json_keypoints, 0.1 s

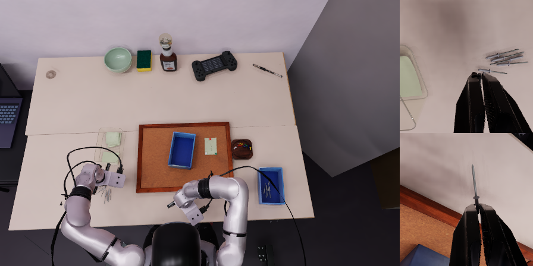R 188 -2 61, 1 0 -100, -55 84 0, 4. L 273 299 64, -1 -1 -100, -99 17 1, 3. Camera 67 -46 1130, 35 -2 -94, -3 -100 1
{"right": {"points": [187.0, -1.9, 181.3, 194.6, -11.7, 61.3, 181.5, 8.2, 61.2]}, "left": {"points": [274.2, 300.7, 184.0, 261.9, 301.3, 64.1, 284.7, 297.4, 63.9]}}

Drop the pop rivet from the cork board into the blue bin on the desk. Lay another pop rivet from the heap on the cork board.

{"right": {"points": [186.6, -1.9, 183.4, 191.6, -10.1, 63.4, 180.5, 6.6, 63.4]}, "left": {"points": [274.5, 299.9, 185.1, 262.4, 301.5, 65.3, 282.1, 298.0, 65.0]}}
